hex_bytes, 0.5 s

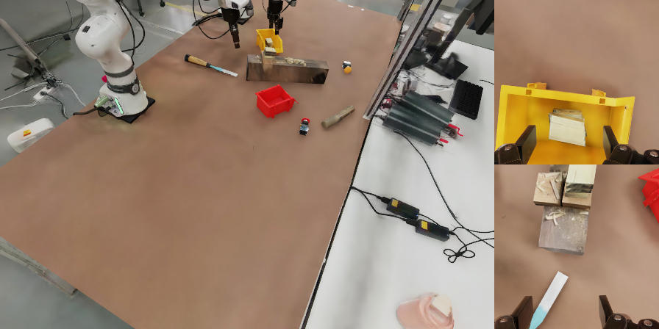R -6 672 1209, 20 98 4, 16 0 -99, 68. L 201 758 1519, 8 100 3, 40 0 -92, 68. Camera 870, 5 80 60, 100 -6 0

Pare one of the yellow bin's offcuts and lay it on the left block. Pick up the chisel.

6AA6AB87177E78D8AF38F80080080080080080036E
